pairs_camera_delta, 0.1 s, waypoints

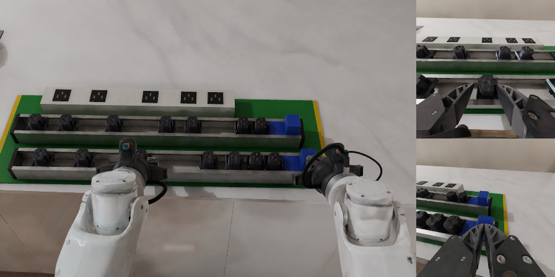R 232 44 974, -15 -33 93, 99 -13 12, 0. L -159 52 999, 1 -25 97, 100 1 0, 41. Camera 884, 2 -61 -79

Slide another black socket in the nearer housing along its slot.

R: position x=+2 y=+19 z=+11 rotation rx=-2.9 ry=+0.5 rz=+0.1 | L: position x=+2 y=-1 z=-5 rotation rx=-0.1 ry=-0.6 rz=+0.0 grip=-1
